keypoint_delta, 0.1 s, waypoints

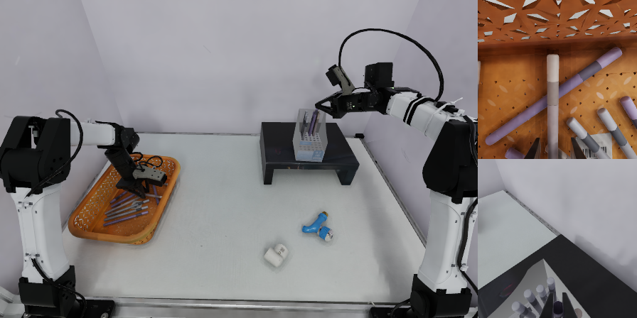R 274 392 724, -69 41 60, 66 3 75, 7. L -320 642 548, 26 96 -6, -19 -1 -98, 25. Camera 668, 1 66 75, 100 -1 0

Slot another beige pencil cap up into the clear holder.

R499504500506500506497499495 L501500500503500524493500474
